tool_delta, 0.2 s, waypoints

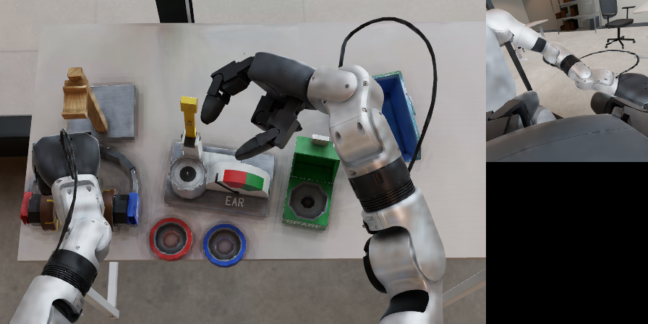R -21 753 307, -74 20 -64, -60 21 77, 54, tips -27 54 130, -29 117 127, -56 47 56. L -242 982 327, -18 98 0, -3 -1 100, 51, tips 13 48 127, 13 107 132, 44 34 51. Camera 1029, 0 94 34, 100 0 0

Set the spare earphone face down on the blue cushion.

R500500500500500500506t500500500i500500500 L495498496500482503509i500501500
